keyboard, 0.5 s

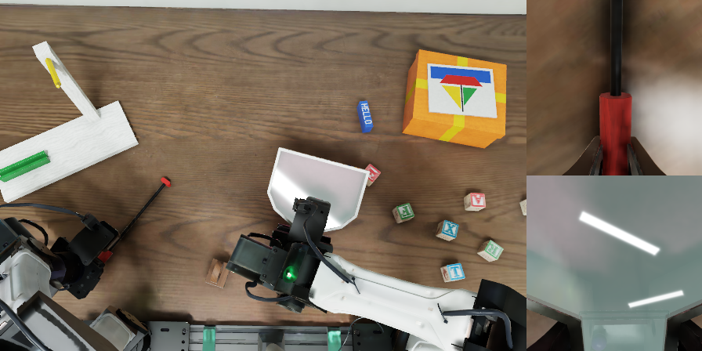R 87 801 159, 17 83 53, 96 -2 -27, 49. L -313 877 116, 16 97 20, 81 -1 -58, 16. Camera 892, 2 95 33, 100 -2 0

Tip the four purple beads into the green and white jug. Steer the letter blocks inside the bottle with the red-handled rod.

R> a8 r15 s5 k19 q3 j6 x43 L> x16
